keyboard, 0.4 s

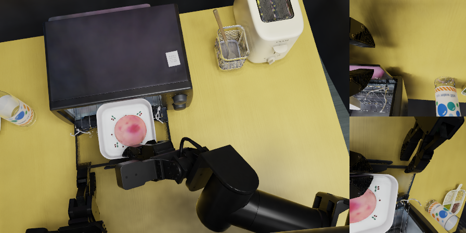R -115 859 111, -61 77 17, -14 -31 94, 4. L -230 920 80, -13 57 81, -9 -82 57, 37. Camera 977, 0 97 24, 100 0 0

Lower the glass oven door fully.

R> a12 f1 w43 x4 L> x1
